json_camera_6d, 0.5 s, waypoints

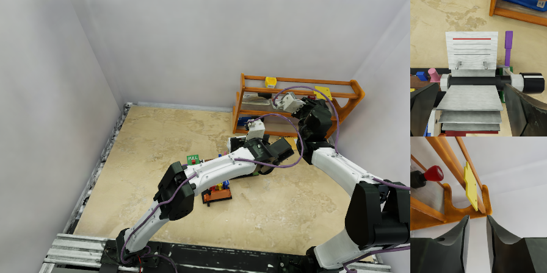R 431 -127 754, 35 -75 56, 26 -49 -83, 22. L 149 57 779, -16 -34 93, 99 -10 13, 88. Camera 819, 2 -62 -79
{"right": {"position": [0.431, -0.127, 0.754], "rotation": [-0.900, -0.434, -0.028, 0.264, -0.493, -0.829], "gripper": 0.022}, "left": {"position": [0.149, 0.057, 0.779], "rotation": [-0.045, -0.935, -0.352, 0.986, -0.098, 0.135], "gripper": 0.088}}

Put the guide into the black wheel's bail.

{"right": {"position": [0.431, -0.128, 0.754], "rotation": [-0.899, -0.437, -0.020, 0.260, -0.498, -0.827], "gripper": 0.023}, "left": {"position": [0.149, 0.050, 0.769], "rotation": [-0.066, -0.927, -0.369, 0.986, -0.117, 0.116], "gripper": 0.088}}
